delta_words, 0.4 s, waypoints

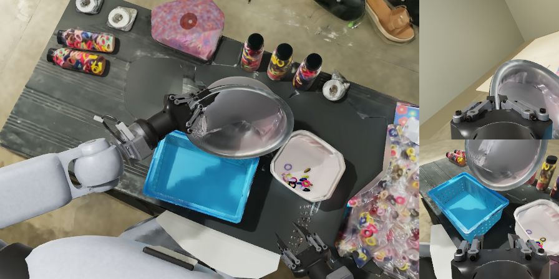R 174 1056 25, -37 67 64, 87 1 50, 46. L 19 917 316, 80 16 58, 45 47 -76, 6. Camera 1260, 0 98 22, 100 0 0

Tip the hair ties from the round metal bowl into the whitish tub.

R right 0 tipaway 0 open 1 L left 105 down 18 away 33 tipnear 15 ccw 7 tipright 3 close 6
